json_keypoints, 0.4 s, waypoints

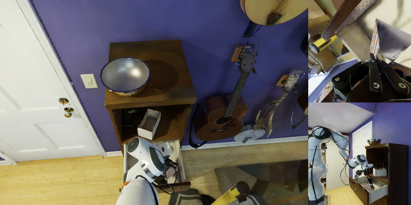R 452 -181 193, 4 -57 -82, 56 69 -45, 1. Camera 94 -65 1204, 61 -2 -79, -3 -100 0
{"arm": {"points": [446.6, -112.6, 291.0, 445.9, -188.1, 197.2, 457.4, -173.8, 187.9]}}

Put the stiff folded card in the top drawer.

{"arm": {"points": [440.4, -105.4, 263.3, 443.6, -182.2, 170.6, 454.7, -168.2, 161.6]}}
